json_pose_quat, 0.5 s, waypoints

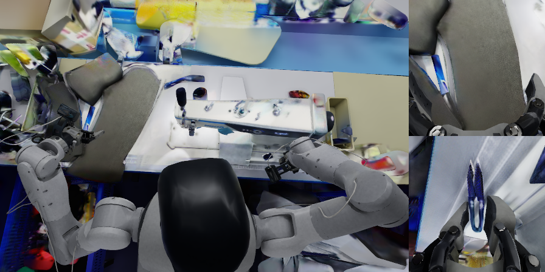R 272 -368 12, 2 -3 -100, 89 46 0, 20. L 353 439 186, 76 -32 -57, -40 -92 -1, 126. Camera 30 -8 1149, 30 1 -96, 6 -100 1
{"right": {"position": [0.272, -0.368, 0.012], "rotation": [0.018, 0.518, 0.855, -0.008], "gripper": 0.020}, "left": {"position": [0.353, 0.439, 0.186], "rotation": [0.091, 0.867, -0.182, 0.454], "gripper": 0.126}}

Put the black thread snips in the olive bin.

{"right": {"position": [0.254, -0.399, 0.072], "rotation": [0.017, 0.518, 0.855, -0.008], "gripper": 0.000}}
